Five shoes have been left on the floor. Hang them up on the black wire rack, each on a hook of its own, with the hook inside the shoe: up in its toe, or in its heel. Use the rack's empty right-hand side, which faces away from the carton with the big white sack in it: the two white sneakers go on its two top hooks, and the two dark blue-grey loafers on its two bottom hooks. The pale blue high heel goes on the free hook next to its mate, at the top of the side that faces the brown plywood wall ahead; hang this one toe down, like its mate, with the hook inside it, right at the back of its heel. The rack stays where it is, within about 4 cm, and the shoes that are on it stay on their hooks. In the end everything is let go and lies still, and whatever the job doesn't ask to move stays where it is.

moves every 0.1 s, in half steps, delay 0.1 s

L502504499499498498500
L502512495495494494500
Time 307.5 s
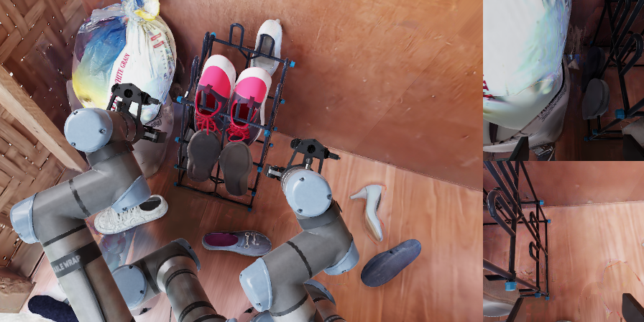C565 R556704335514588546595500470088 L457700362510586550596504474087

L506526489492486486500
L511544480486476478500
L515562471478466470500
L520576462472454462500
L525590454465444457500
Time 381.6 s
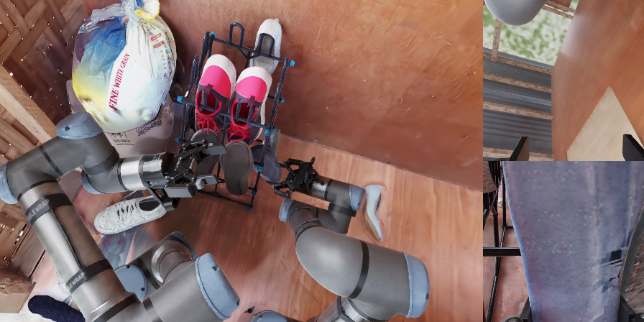C565 R555775365423547543541485590071 L510654319591458498518536592086

R502532490495502513490
R500530491494504511490
R500528491494502511490
R500528491493502510490
R501526493495502509490
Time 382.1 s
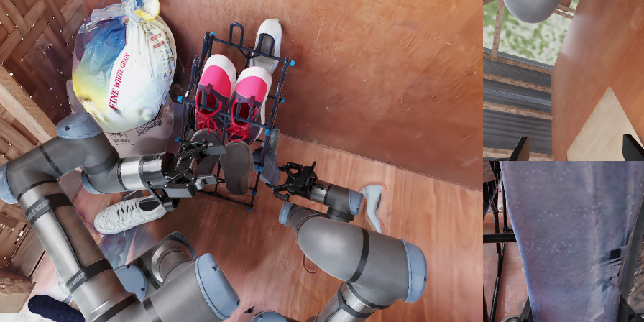C565 R555780364421542544543490589070 L510654319591458498518536592086

R501526493495502509490
R501524493495502509490
R501522493495504509490
R501520493495504509490
R501520493496502506490
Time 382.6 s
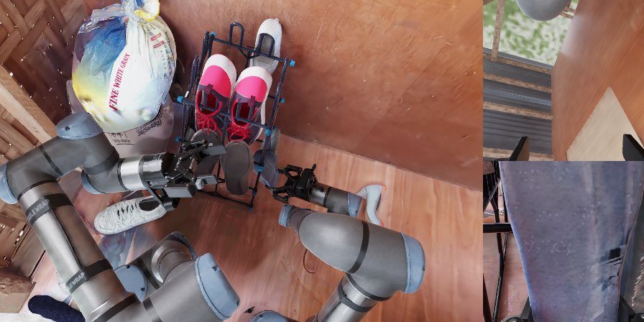C565 R555783363419540543545493589070 L510654319591458498518536592086

R501518493496502506490
R501516493496502506490
R500514496498502505490
R500512496
R500512496497502503490
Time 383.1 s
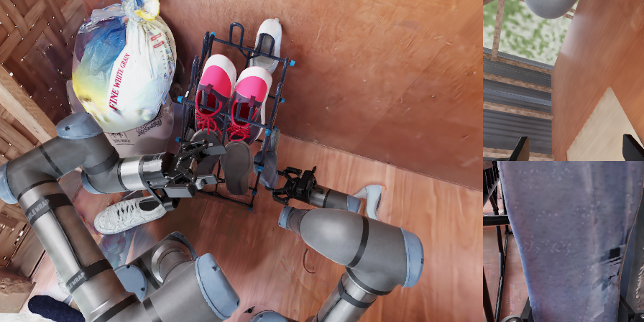C565 R555785363418538544546496589070 L510654319591458498518536592086

R500512496
R500512496497500503490
R500512496
R500512496498500505490
R500512496
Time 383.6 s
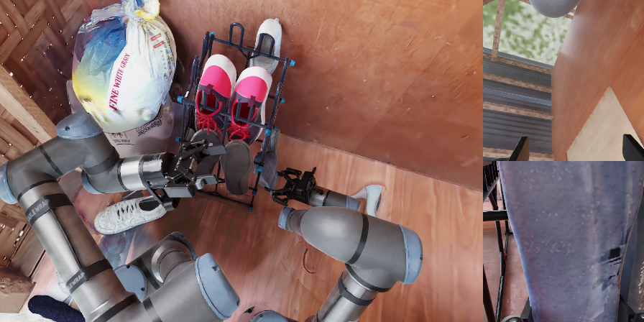C565 R555786362418537544546498589070 L510654319591458498518536592086

R501510497498502505490
R501510497
R501510497
R501510497497502503490
R501508497
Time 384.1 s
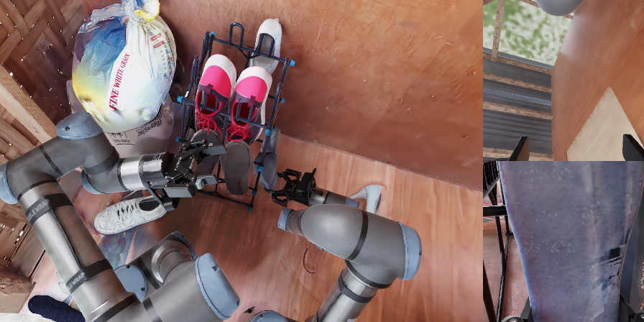C565 R555787362418536544547499588070 L510654319591458498518536592086

R501506497
R501504497
R501504497
R501504497
hold
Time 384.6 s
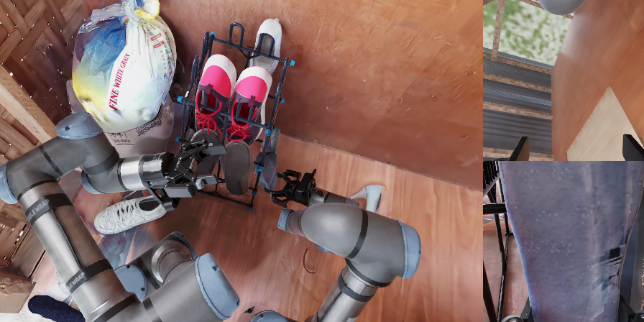C565 R555788362417535544547500588070 L510654319591458498518536592086

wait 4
R500500500500500500514
R500500500500500500513
R500500500500500500513
R500500500500500500513
R500500500500500500509
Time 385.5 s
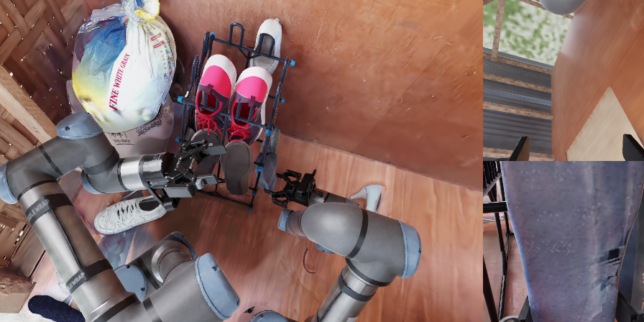C565 R555788362417535544547501588078 L510654319591458498518536592086

hold
hold
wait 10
R509486496499500494500
R518470492498500490500
R527456486496500486500
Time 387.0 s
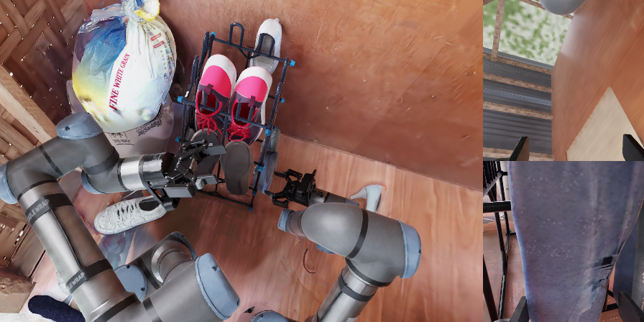C565 R555788362417536544547500588082 L510654319591458498518536592086

R533446481495500485500
R537440479494500483500
R536438477494500483500
R532430479495500485506
R527422481496500486506
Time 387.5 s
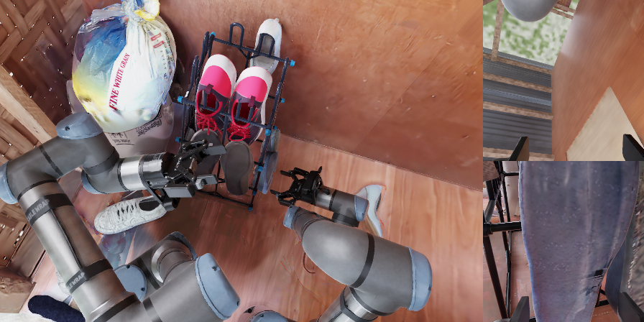C565 R560780359421543543547499588082 L510654319591458498518536592086

R520408486498500490506
R514396492499500494506
R509416496
R504440498
R502464499
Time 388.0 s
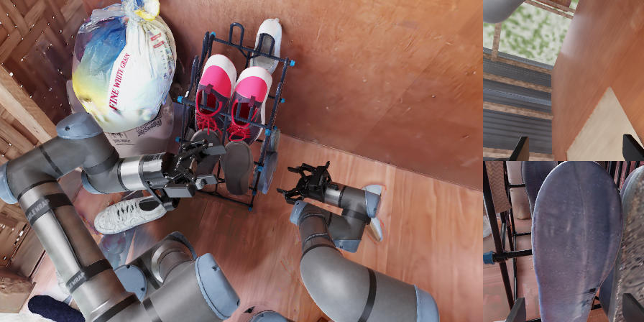C565 R562767357423547542547498588088 L510654319591458498518536592086

R502480499
R502490499
R502494499
hold
hold
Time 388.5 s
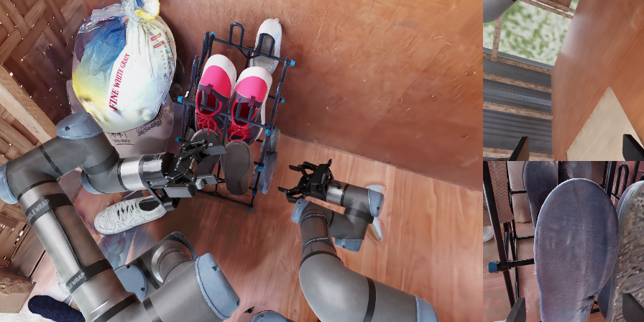C565 R563764357423548542547498588088 L510654319591458498518536592086

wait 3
L499506498501500502500
L498524496501504508500
L495550494501508517500
L490582493502510530500
L481614497501512541500
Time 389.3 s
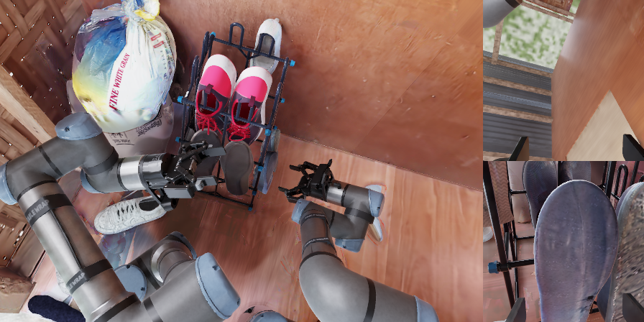C565 R563764357423548542547497588088 L510656319592461497518536591086

L471642504500512553500
L456662515496510563500
L443674528492506570500
L430674538489502573500
L420666547489496573500
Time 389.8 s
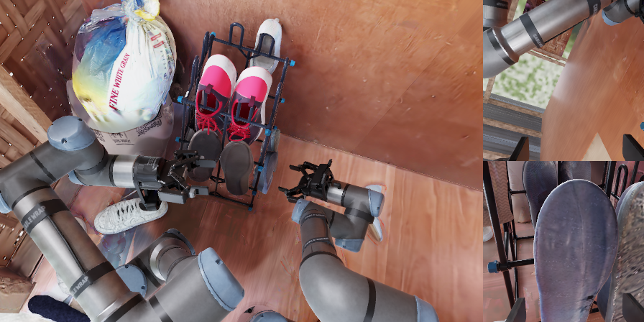C565 R563764357423548542547497588088 L505677320599488491513541590086

L416648551488492567500
L421622549489490558500
L437588540491490544500
L455556527495492528500
L474532516497496517500
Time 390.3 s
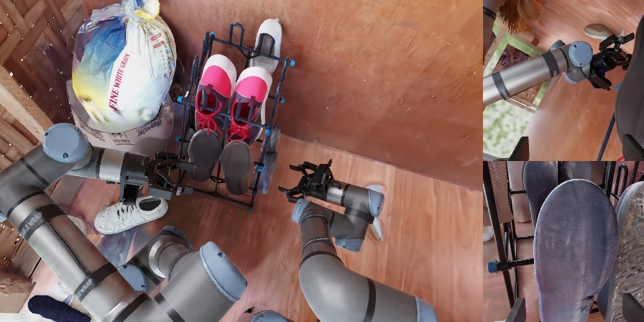C565 R563764357423548542547497588088 L494698327598520494496548588086

L486516508500498509500
L493508503
L496504502
hold
hold
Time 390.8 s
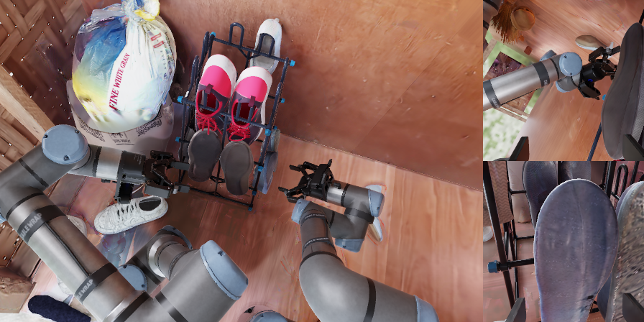C565 R563764357423548542547498588088 L491701328597525495492548587086

L497504499
L496518500500500504500
L490538498502502510500
L484566498506504517500
L475592498508506523500
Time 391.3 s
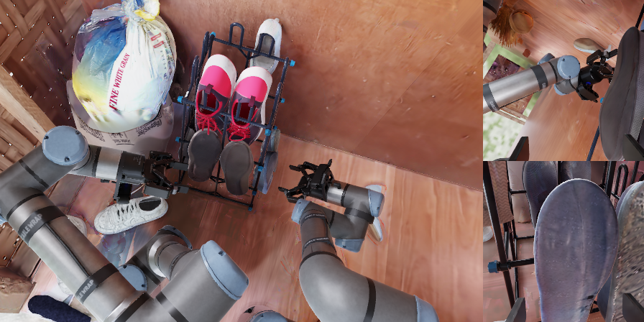C565 R563764357423548542547498588088 L491703328596527495491547588086

L465618500510506531500
L455640503512508536500
L448658506513506544500
L438672508515506548500
L429680512515506552500
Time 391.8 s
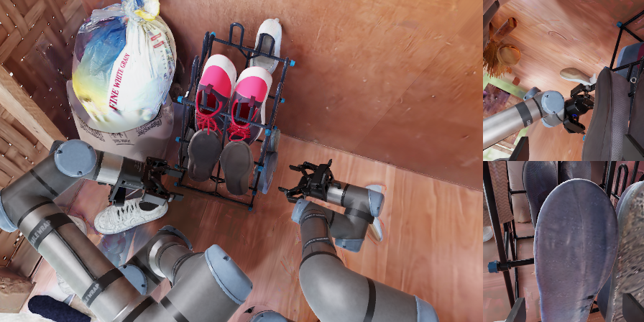C565 R563764357423548542547498588088 L485721328590543494487540590086

L422684516517504556500
L414684519516502559500
L410678523516500561500
L408668524516498561500
L406656525517496558500
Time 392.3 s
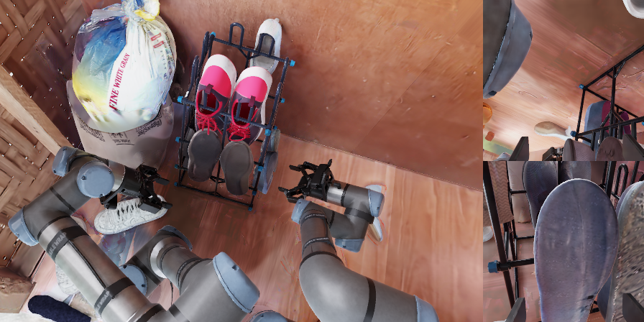C565 R563764357423548542547498588088 L473749331573568497478527594086

L409642526517496556500
L412626524518494553500
L419608524516494550500
L426590520515492544500
L438574517512494536500
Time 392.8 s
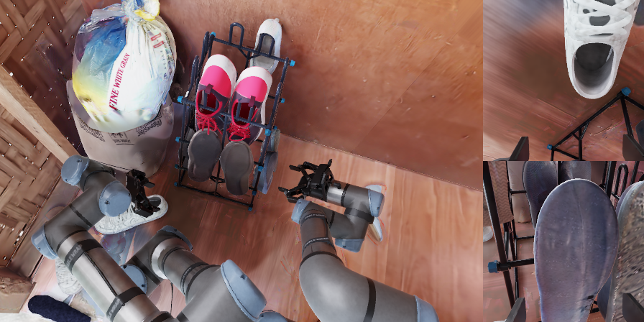C565 R563764357423548542547498588088 L459770335550586506470511595086

L449556514509494529500
L465540509507496521500
L478526505504496514500
L490516502503498507500
L496510500
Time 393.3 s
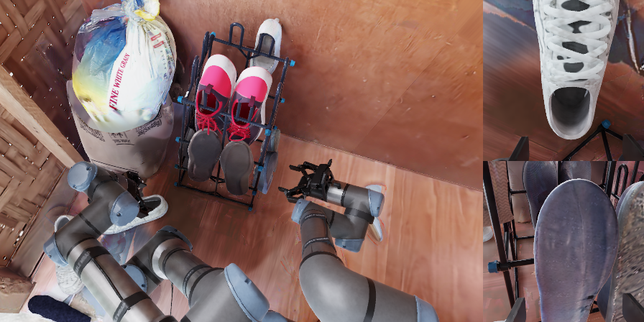C565 R563764357423548542547498588088 L451777337536592512466501594086

L500506500
L502504499
hold
hold
hold
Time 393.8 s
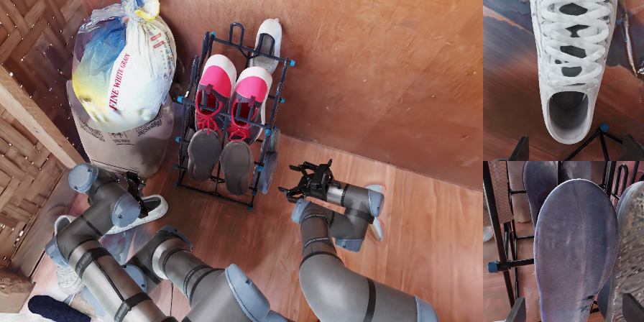C565 R563764357423548542547498588088 L451778337535593512466500594086

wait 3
L502506499
L504514498
L504522500498500501500
L504528500
L504530500
L504532500497500503500
L504532500
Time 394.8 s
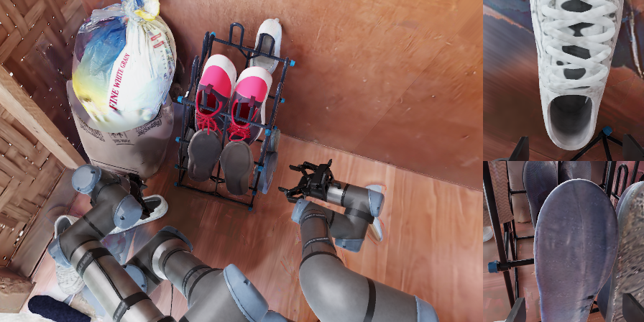C565 R563764357423548542547498588088 L452782337535593512466501594086

L504532500498500505500
L504532500
L502528499
L502528499498500505500
L502528499497500508500
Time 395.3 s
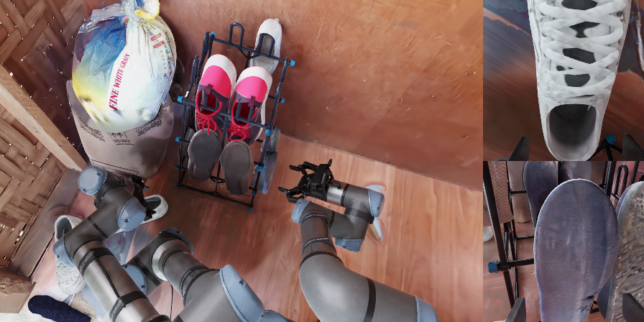C565 R563764357423548542547498588088 L453786337533594511466501594086

L502528499495500509500
L497530499496500511500
L495532498496500511500
L493530499496500511500
L489530496494500511500
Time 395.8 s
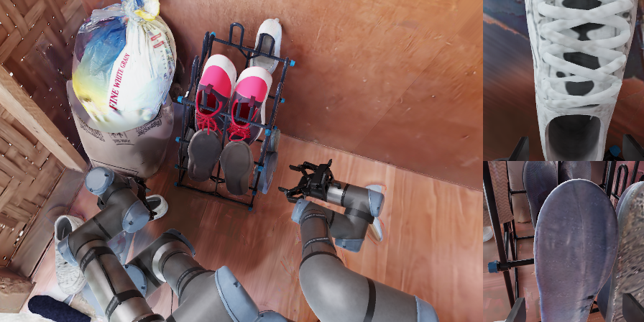C565 R563764357423548542547498588088 L453791337529595509466501594086

L488530497495500513500
L487528495495500513500
L488522497496498511500
L487518495497498508500
L487516495497498508500
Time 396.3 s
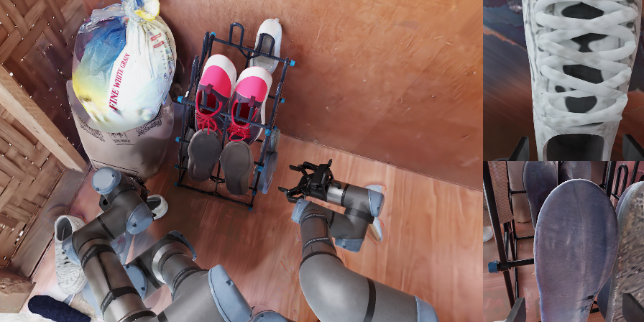C565 R563764357423548542547498588088 L451795337523597507466501594086

L484514494497500508500
L484514494497500508500
L487512495496500506500
L488510497498500505500
L488510497
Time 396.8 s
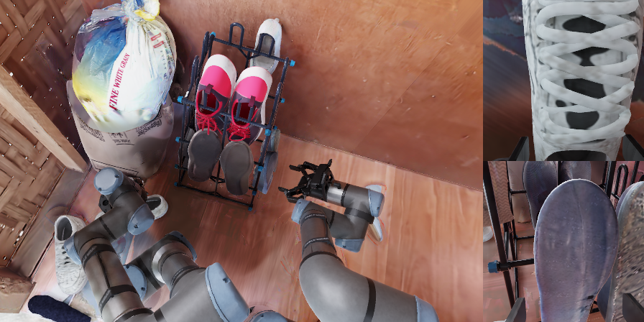C565 R563764357423548542547498588088 L449797336520598506466501594086

L488510497498500505500
L488510497
L489508496
L489508496498500505500
L492506497
